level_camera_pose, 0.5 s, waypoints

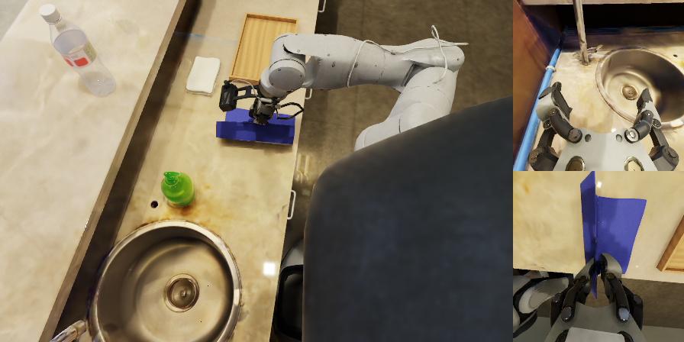R 2 725 460, -27 96 2, 7 0 100, 8. L -159 713 -216, -92 28 28, 28 -4 96, 121. Camera 844, 0 92 38, 100 0 0
R501681365473596502507500600008 L460678196408528528528496596121

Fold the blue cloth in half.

R502688383473596502508500600000
